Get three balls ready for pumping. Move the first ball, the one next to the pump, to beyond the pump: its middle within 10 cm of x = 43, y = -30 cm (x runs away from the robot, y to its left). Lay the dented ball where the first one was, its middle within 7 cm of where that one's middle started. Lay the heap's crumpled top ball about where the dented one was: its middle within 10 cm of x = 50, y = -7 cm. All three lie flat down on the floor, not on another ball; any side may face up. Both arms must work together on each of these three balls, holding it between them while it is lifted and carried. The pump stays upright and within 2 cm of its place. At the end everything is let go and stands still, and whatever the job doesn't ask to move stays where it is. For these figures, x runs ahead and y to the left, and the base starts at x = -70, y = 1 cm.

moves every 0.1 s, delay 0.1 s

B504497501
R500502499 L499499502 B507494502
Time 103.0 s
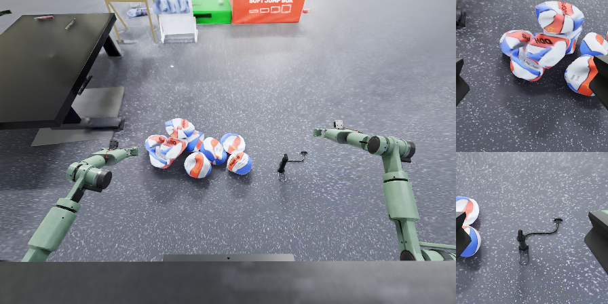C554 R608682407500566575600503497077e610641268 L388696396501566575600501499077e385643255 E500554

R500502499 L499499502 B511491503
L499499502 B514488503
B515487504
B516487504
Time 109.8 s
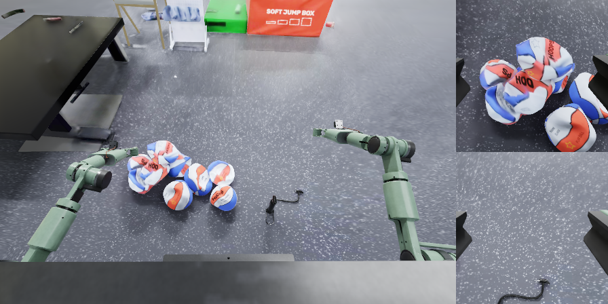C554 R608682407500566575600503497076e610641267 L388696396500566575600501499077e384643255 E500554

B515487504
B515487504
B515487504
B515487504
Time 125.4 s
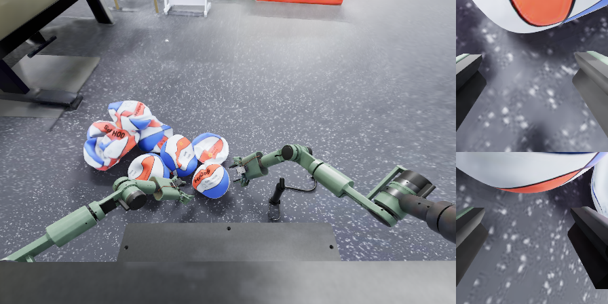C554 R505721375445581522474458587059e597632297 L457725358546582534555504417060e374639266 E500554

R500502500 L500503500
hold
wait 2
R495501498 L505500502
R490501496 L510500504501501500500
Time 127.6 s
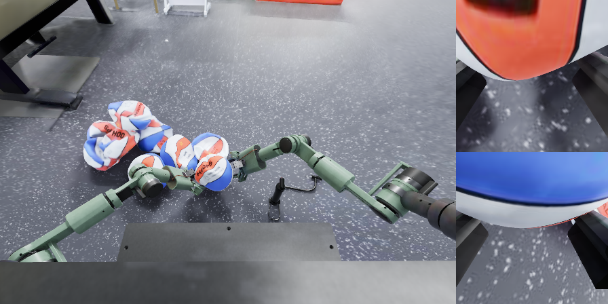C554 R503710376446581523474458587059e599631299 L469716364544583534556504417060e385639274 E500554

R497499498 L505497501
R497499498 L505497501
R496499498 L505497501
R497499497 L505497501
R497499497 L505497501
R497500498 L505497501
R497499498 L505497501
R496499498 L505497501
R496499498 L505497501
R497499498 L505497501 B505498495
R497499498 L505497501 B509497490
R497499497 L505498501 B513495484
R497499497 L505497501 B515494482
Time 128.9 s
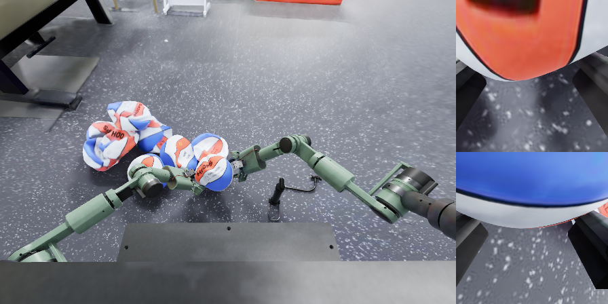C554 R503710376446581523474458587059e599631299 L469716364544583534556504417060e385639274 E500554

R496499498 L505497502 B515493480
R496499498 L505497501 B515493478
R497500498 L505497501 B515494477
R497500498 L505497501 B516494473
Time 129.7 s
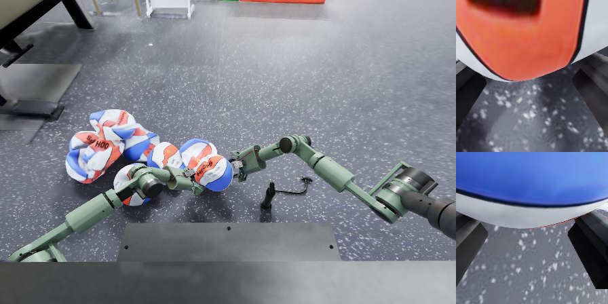C554 R503710376446581523474458587059e598631299 L469716364544583534556504417060e385639274 E500554

R497499498 L505497501 B514495476
R497500498 L505497501 B515494477
R496499498 L505497501 B516494478
R497499498 L505497501 B516494478
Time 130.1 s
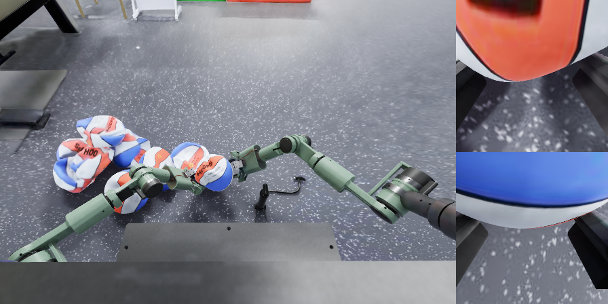C554 R503710376446581523474458587059e599631299 L469716364544583534556504417060e385639274 E500554

R497499498 L505498501 B516494478
R497500498 L505498501 B516493478
R497499498 L505497501 B516493478
R497499497 L505497501 B516493478
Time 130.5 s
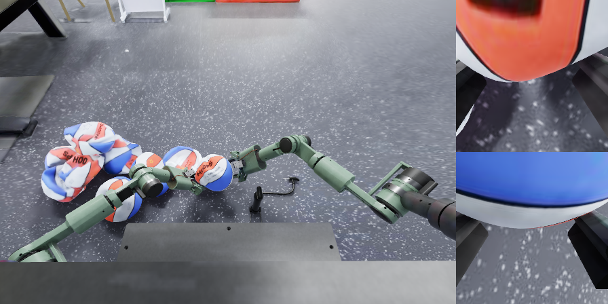C554 R503710376446581523474458587059e598631299 L469716364544583534556504417060e384639274 E500554

R497499497 L505497501 B516493478
R496499498 L505497501 B516494477
R496499498 L505497501 B517493476
R497499498 L505497501 B518492475
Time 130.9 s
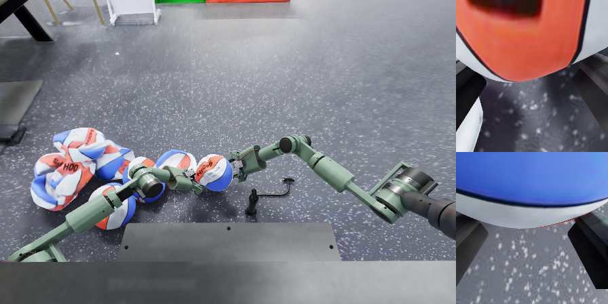C554 R503710376446581523474458587059e599631299 L469716364544583534556504417060e385639274 E500554

R497500498 L505497502 B514494481
R497500498 L505497501 B509496488
R497499498 L505497501 B504497493
R497499498 L505498501
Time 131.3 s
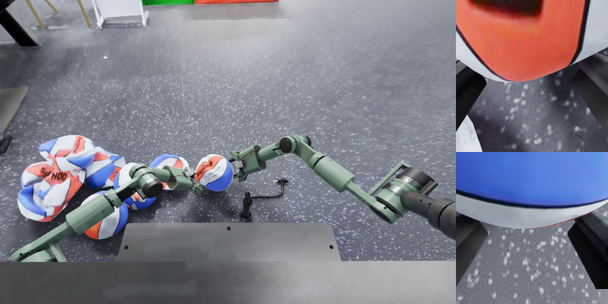C554 R503710376446581523474458587059e598631299 L469716364544583534556504417060e385639274 E500554

R497499497 L505497501
R496499497 L505497501
R496499498 L505497501
R497499498 L505497501
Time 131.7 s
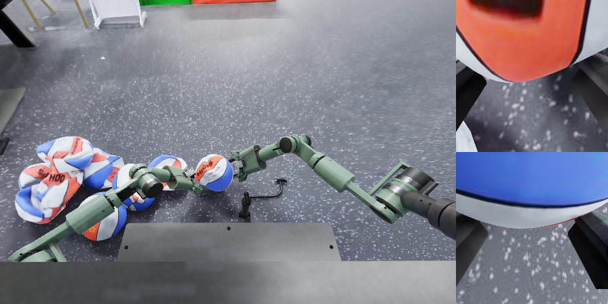C554 R503710376446581523474458587059e599631299 L469716364544583534556504417060e385639275 E500554

R497499498 L504497501
R497499498 L504497501
R502500502500501501500 L509498508502504500500
R507500507500504501500 L514498516502507500500
R513502513500507501500 L519500525501510499500
R516505516500509500500 L522502531501511499500
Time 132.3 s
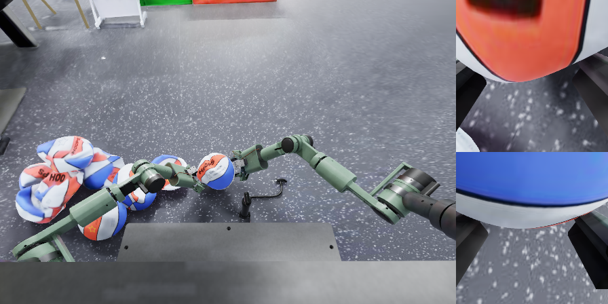C554 R506711378447581525479459589059e600631298 L472717368546583531551504414060e386638280 E500554

R514511514500508500500 L520505529501509499500
R510514511500506500500 L517509523501508499500
R505514506500504501500 L513511515501505499500
R501514503 L510510509501503499500
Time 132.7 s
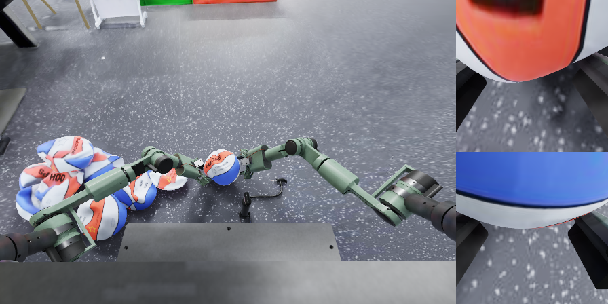C554 R512716384451581531489459591059e600631297 L477722377550583525540504409060e391633294 E500554

R500511500 L507508504
R499507500 L504505502
R509503501 L492502499
R519500503 L482499497
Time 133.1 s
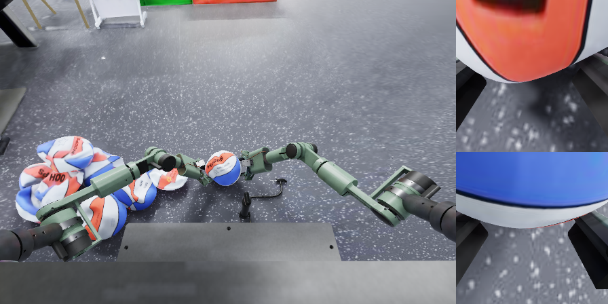C554 R514720384450581531490459591059e600632297 L478725379551582525538504408060e393631297 E500554

R522500503 L479499496
R522501504 L478502495
R513501502 L487501497
R504501501 L496501499
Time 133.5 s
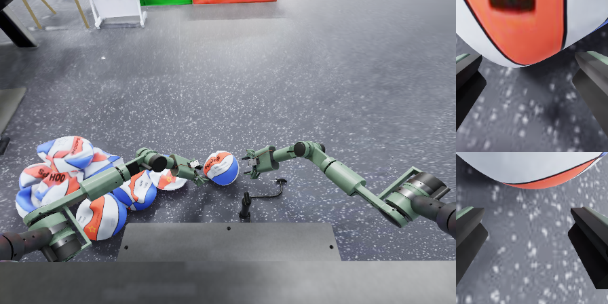C554 R520719385449580531489458590059e605632296 L472723378552581525537505407060e388632294 E500554

hold
hold
hold
hold
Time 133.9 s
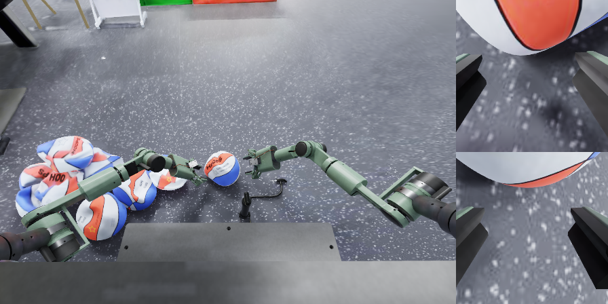C554 R521719386449580531489458590059e605632296 L472723378552581525537505407060e386632294 E500554

hold
R500493499500501500500 L498492500
R501487499 L496483500501501501500
R498481496497504500500 L491476503502505504500
R496476493495507500500 L487471506503509507500
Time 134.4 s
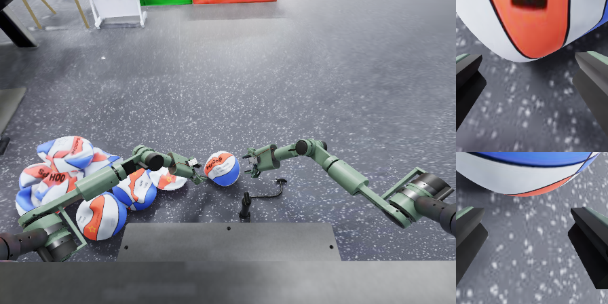C554 R520715385449580531491459591059e606632296 L471719377552582525535506407060e384632295 E500554

R492475489494509500500 L486470511504512509493
R490478486493511500500 L485473512504513511493
R488481485493511500495 L484477514504514512492
R486484485492511501495 L486480515504515512500
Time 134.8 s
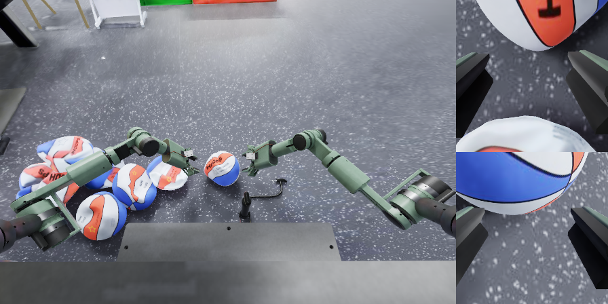C554 R517705380454583530506469595058e606632295 L465707381544587521517515403052e380626303 E500554

R486486485492512501500 L486483516504514511494
R485487484492512501500 L487484515505514511495
R484487484492512501500 L487486515505515512495
R484488484491512501500 L487487515504515512500
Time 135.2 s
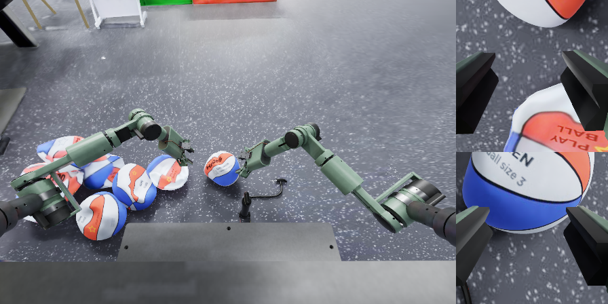C554 R511699374457586528524481595053e600633294 L459700387533593518492522403045e381619313 E500554

R484489484492512500500 L487487515504514512500
R484489485492512501500 L487488516505514512500
R485489485492511501500 L489489515504514511493
R486490486493510501500 L489489513504513510493
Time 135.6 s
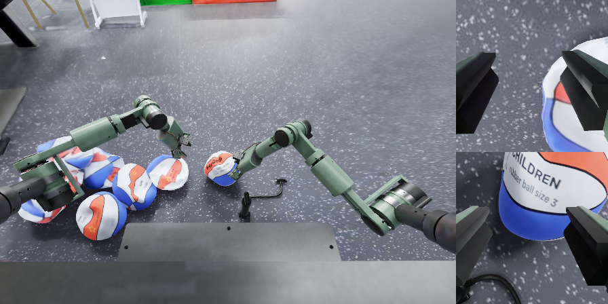C554 R505695367461589524542494591053e592633292 L454695393520596518466525409044e384612321 E500554

R489492490495507501500 L492491510503509508495
R493495493496505500500 L494495507502506505500
R497498497498503500500 L497497504501503502500
L499499501
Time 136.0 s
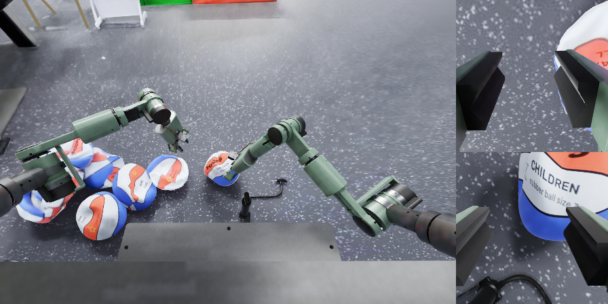C554 R501692363462590521551501586053e587633292 L451692396514597520453524415036e385608324 E500554

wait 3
B501504500
B501509499
B500514499
B500518499
B500519499
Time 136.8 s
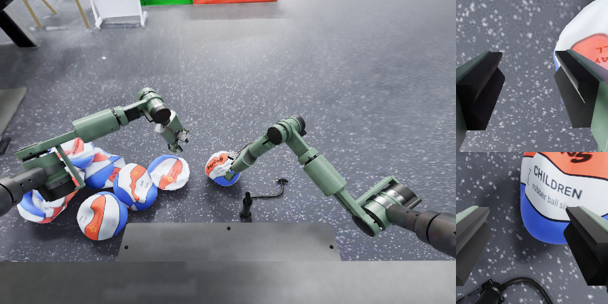C554 R501691363462590521551501586053e586633292 L451692396513597520453524415036e386608325 E500554

B500520499
B500520498
B500520498
B500520498
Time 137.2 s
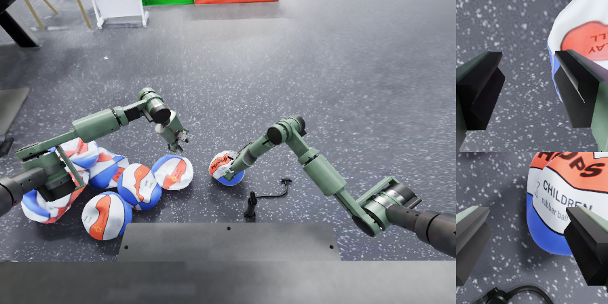C554 R501691363462590521551501586053e586633292 L451692396513597520453524415036e386608325 E500554

B500520498
B500520499
B500520499
B499520499
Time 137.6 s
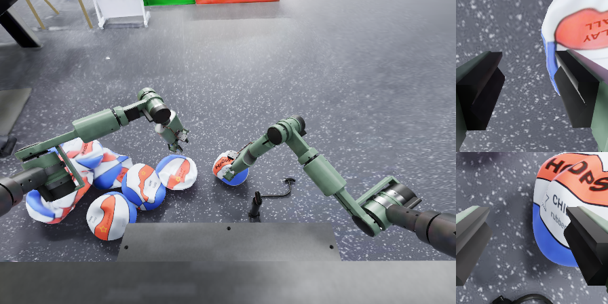C554 R501691363462590521551501586053e586633292 L451692396513597520453524415036e386608325 E500554

B499520499
B499519498
B500519498
B500519498
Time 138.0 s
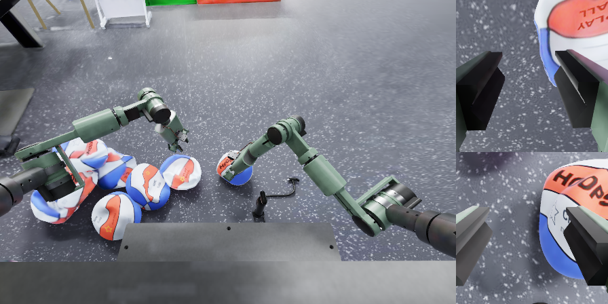C554 R501691363462590521551501586053e586633292 L451692396513597520453524415036e386608325 E500554

B499520498
B499520498
B499520499
B499520499
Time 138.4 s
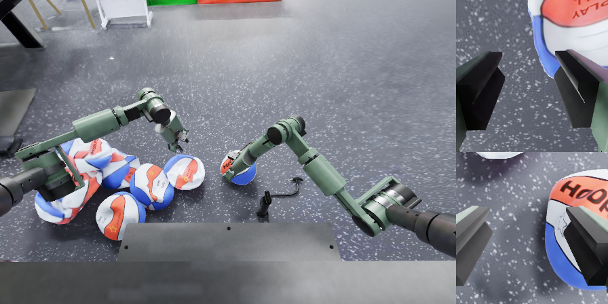C554 R501691363462590521551501586053e586633292 L451692396513597520453524415036e386608325 E500554

B500520499
B500520498
B500520498
B500520498
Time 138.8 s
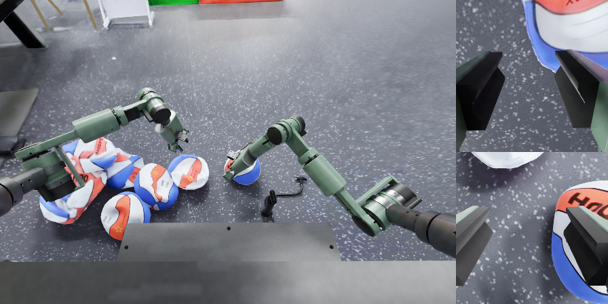C554 R501691363462590521551501586053e586633292 L451692396513597520453524415036e386608325 E500554

B499520498
B499519499
B499519499
B500519498
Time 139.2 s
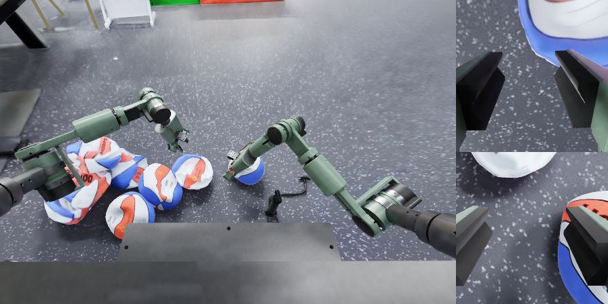C554 R501691363462590521551501586053e586633292 L451692396513597520453524415036e386608325 E500554

B500520498
B500520498
B500520498
B499520499
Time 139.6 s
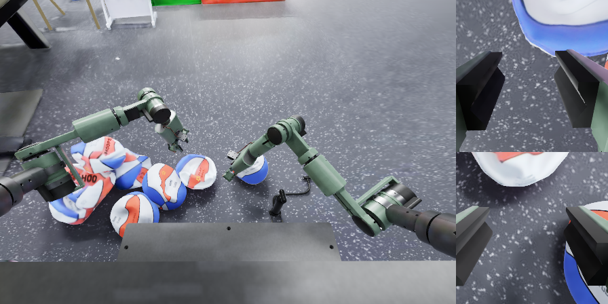C554 R501691363462590521551501586053e586633292 L451692396513597520453524415036e386608325 E500554

B499520499
B499520499
B500520498
B500520498
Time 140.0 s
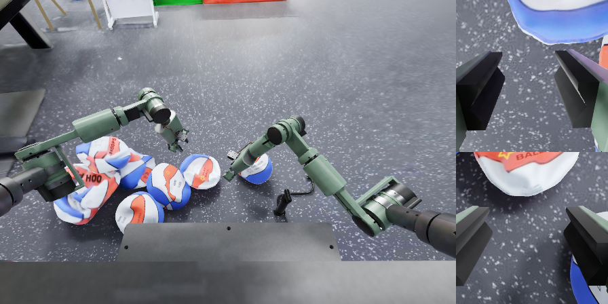C554 R501691363462590521551501586053e586633292 L451692396513597520453524415036e386608325 E500554

B500520498
B500520498
B499520499
B500515499
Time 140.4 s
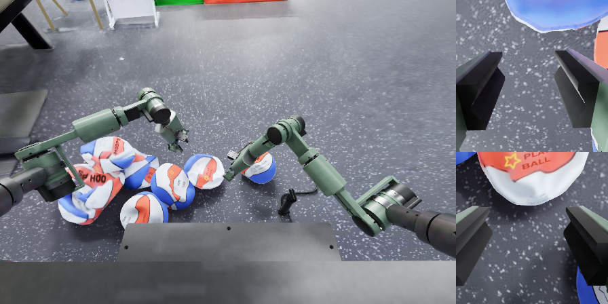C554 R501691363462590521551501586053e587633292 L451692396513597520453524415036e386608325 E500554

B500510499
B500505499
hold
hold
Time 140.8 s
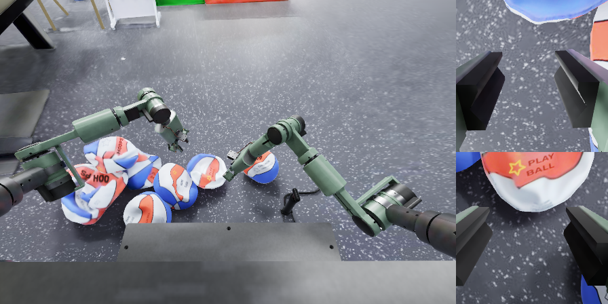C554 R501691363462590521551501586053e586633292 L451692396513597520453524415036e386608325 E500554

hold
R499508500 L501507500
R499516501 L501514500
R499530501 L502524499
R498540501 L503533499500500501500
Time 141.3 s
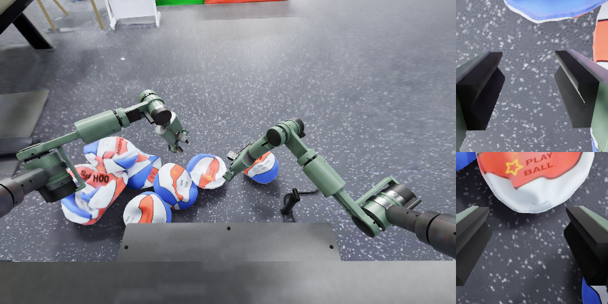C554 R501696364462590522552501586053e586633291 L451696397513597520453524415036e387609324 E500554

R498546500 L504537498
R498547500 L504538498
R498541500 L503534498
R498534501e497498505 L503528498501500501500
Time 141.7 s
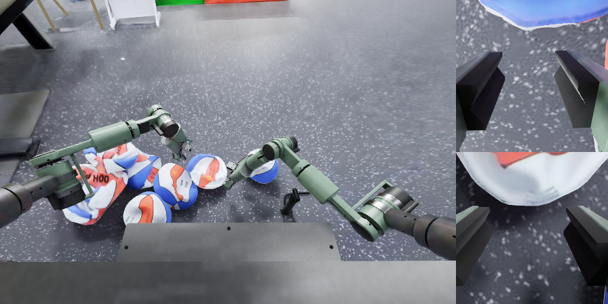C554 R500714365463590522552501585053e585634289 L452711397512597520453524415036e393612322 E500554

R499525501e499498506 L503520499
R499517502 L502515499
R499509501 L501508499
R500503500 L501503499
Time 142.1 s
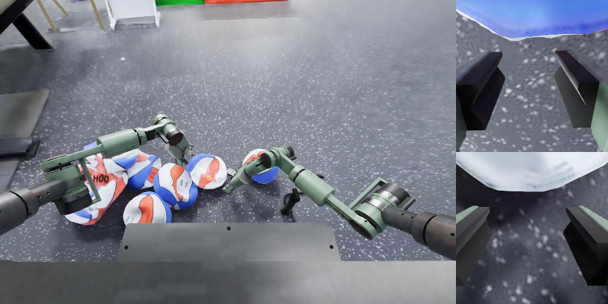C554 R500725364463590521552501585053e584633290 L453718396511597521453524415036e398614320 E500554

hold
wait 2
R495500503 L503500498
R492500505499500501500 L507500495
R489499507 L509500494
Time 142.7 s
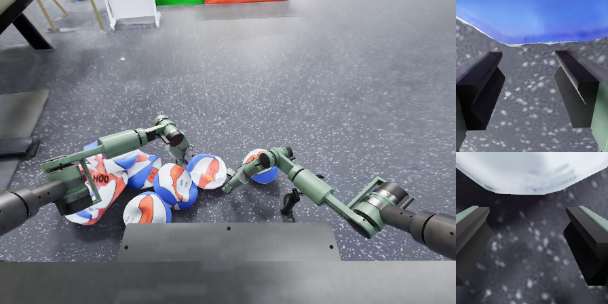C554 R499725365462590521552502586053e582632291 L454719396512597521453524415036e398614320 E500554

R489500507 L508501494
R489499507 L508500494
R490498507 L508499494
R491496506 L508498494
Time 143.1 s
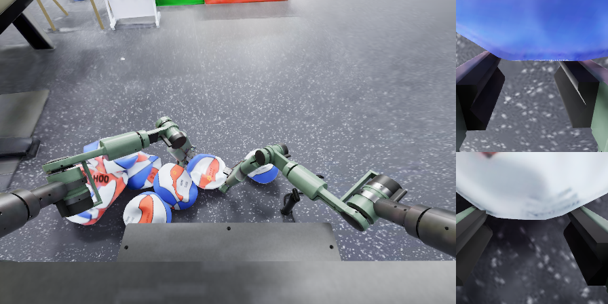C554 R496726367463591520551502586053e578630294 L455718394510597522452524416036e399615319 E500554

R492494506 L509497494
R495488503 L508491494
R497482501 L506486495
R500477497e518506499 L508480491
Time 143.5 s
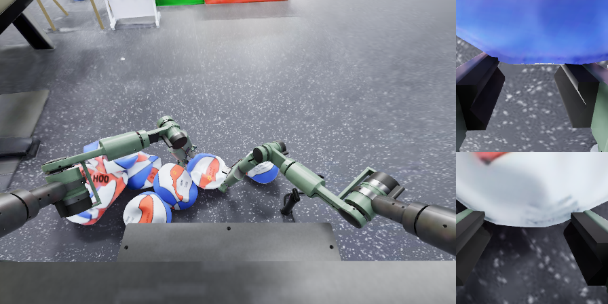C554 R496724367464592518550502586053e578629295 L456715393509597523452524416036e398615319 E500554

R503473492e522508498 L511477486
R504478492 L511482486
R503485493 L511489487
R500492498 L508495491
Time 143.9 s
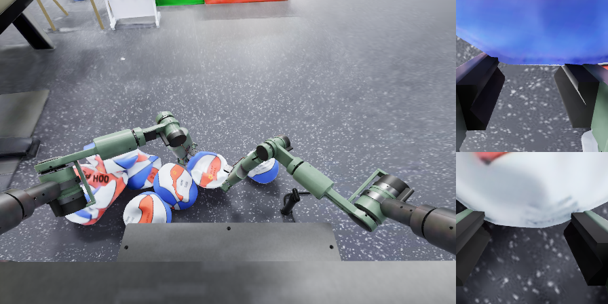C554 R498715363464591519551502586053e584631294 L459707389509597523452524416036e394615319 E500554

R497496502 L505499495
R496497503 L504501497
R496497503 L504501497
R496497504 L504501497
R496497504 L505501497
R496497503 L505501497
R496497503 L504501497
R496497504 L504501497
R496497503 L505501497
R496497503 L505501497
R496497503 L505501497
R496497503 L504501497
R501496499501500502500 L506500491499498498500
R506496495501498502500 L508500485499496498500
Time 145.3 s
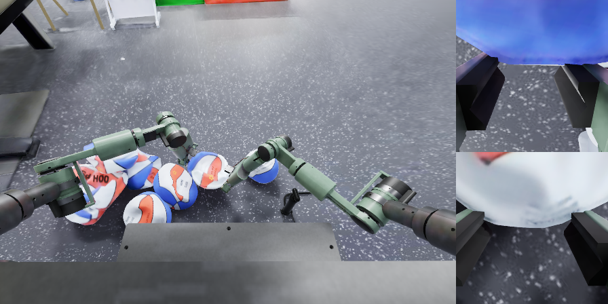C554 R499715361464591519550502586054e586632293 L459706388509597523453524415036e394615318 E500554

R512496488500494501500 L512500474499494499500
R516496483500492501500 L515499466499492499500
R518497480500491501500 L517500461499491499500
R519497480500491501500 L518500460500490499500
